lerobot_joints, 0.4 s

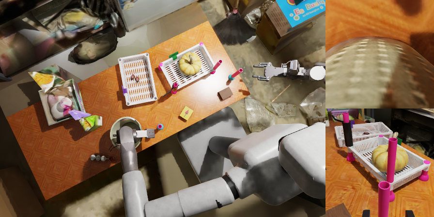R joints 56 93 -110 -109 56 -39 20, 323 -233 165, 55 79 -26, 82 -57 0, 43. L joints -60 80 90 -90 22 -5 -62, 342 515 36, 3 20 -98, -92 38 5, 31. Camera 280 312 1258, 8 -4 -100, -46 -89 0
{"right_j1.pos": 55.5, "right_j2.pos": 93.3, "right_j3.pos": -110.0, "right_j4.pos": -108.6, "right_j5.pos": 55.6, "right_j6.pos": -39.2, "right_j7.pos": 19.7, "right_grip.pos": 62, "left_j1.pos": -60.4, "left_j2.pos": 79.9, "left_j3.pos": 89.7, "left_j4.pos": -90.3, "left_j5.pos": 22.1, "left_j6.pos": -5.2, "left_j7.pos": -61.9, "left_grip.pos": 45}

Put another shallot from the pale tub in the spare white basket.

{"right_j1.pos": 55.5, "right_j2.pos": 93.3, "right_j3.pos": -110.0, "right_j4.pos": -108.6, "right_j5.pos": 55.6, "right_j6.pos": -39.2, "right_j7.pos": 19.7, "right_grip.pos": 63, "left_j1.pos": -58.9, "left_j2.pos": 78.5, "left_j3.pos": 90.6, "left_j4.pos": -88.6, "left_j5.pos": 22.7, "left_j6.pos": -4.6, "left_j7.pos": -59.8, "left_grip.pos": 0}
